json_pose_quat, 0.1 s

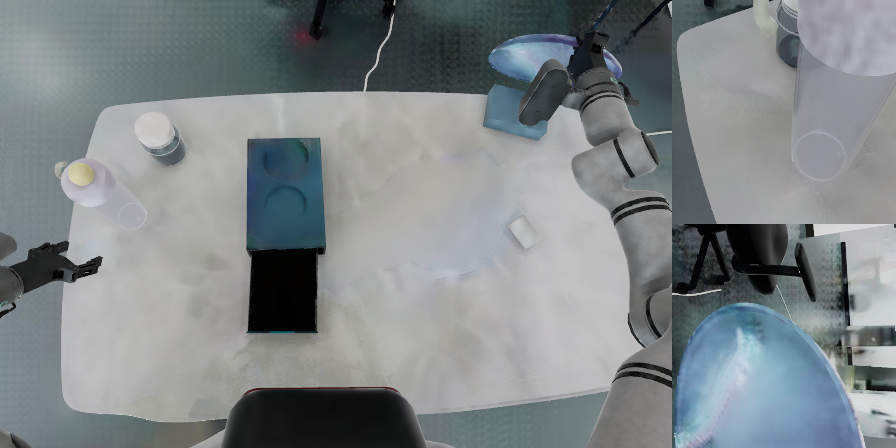R 671 -484 266, 90 -25 -36, 35 -10 93, 7. L 322 410 90, 50 -24 -83, -41 -91 2, 64. Camera 150 0 853, 29 -7 -95, -1 -100 7
{"right": {"position": [0.671, -0.484, 0.266], "rotation": [0.450, 0.657, 0.500, 0.340], "gripper": 0.007}, "left": {"position": [0.322, 0.410, 0.090], "rotation": [0.070, 0.935, -0.198, 0.284], "gripper": 0.064}}

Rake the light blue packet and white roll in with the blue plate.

{"right": {"position": [0.673, -0.481, 0.268], "rotation": [0.449, 0.656, 0.499, 0.346], "gripper": 0.000}}
